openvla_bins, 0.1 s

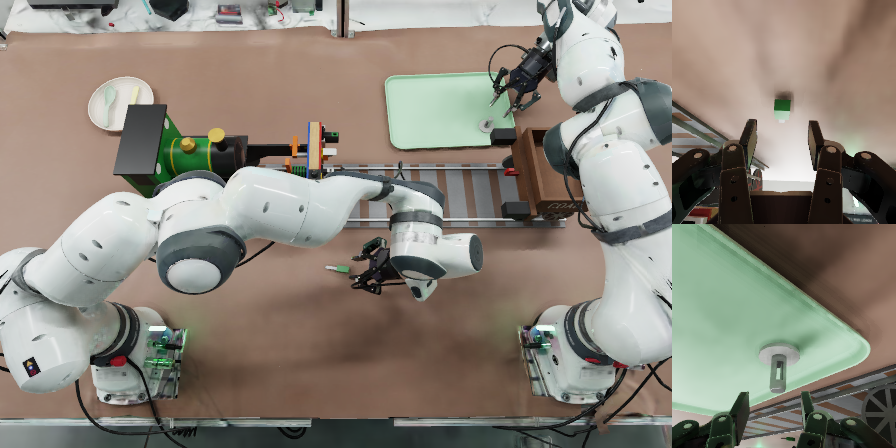R 473 -333 1152, -52 70 49, 70 68 -22, 44. L 48 114 1017, -62 16 77, -14 94 -31, 44. Camera 1039, -1 -35 -94

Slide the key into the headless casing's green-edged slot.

128 128 128 128 128 128 131 128 128 128 128 128 128 130
